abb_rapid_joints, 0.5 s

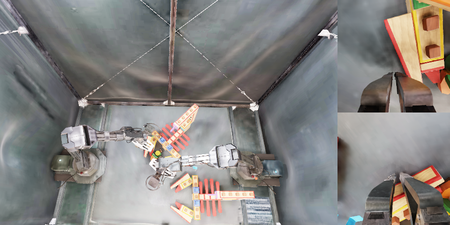R joints 3 36 -13 0 67 -57, -22 26 21, 0 -3 -100, 51 86 -2, 4. L joints 21 10 31 1 50 -42, 112 163 23, -1 1 -100, -48 -88 -1, 2. Camera -220 17 1235, 43 -1 -90, 2 -100 2
T_ROB_R: MoveAbsJ [2.8,35.9,-12.5,0.1,66.6,-57.1], vmax, fine, tool0;
T_ROB_R: g_MoveTo 3.6;
T_ROB_L: MoveAbsJ [20.9,9.6,31.2,1.1,49.6,-42.2], vmax, fine, tool0;
T_ROB_L: g_MoveTo 1.6;

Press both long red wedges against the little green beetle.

T_ROB_R: MoveAbsJ [3.5,31.4,-15.2,0.1,72.3,-56.1], vmax, fine, tool0;
T_ROB_R: g_MoveTo 2.8;
T_ROB_L: MoveAbsJ [20.8,9.0,31.3,0.9,49.7,-41.7], vmax, fine, tool0;
T_ROB_L: g_MoveTo 2.9;
